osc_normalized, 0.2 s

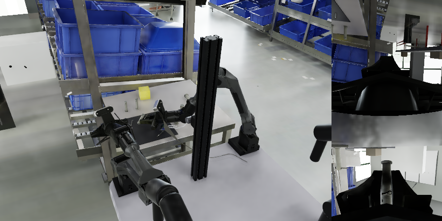R 271 131 49, 51 82 -25, -85 53 1, 13. L 180 334 140, 90 14 -41, -18 98 -6, 0. Camera -811 448 870, 77 -31 -56, -38 -93 0

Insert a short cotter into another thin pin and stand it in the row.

[-0.003, 0.021, -0.056, -0.017, 0.053, -0.012, 1.00, 0.000, 0.000, 0.000, 0.010, -0.002, -0.001, 1.00]
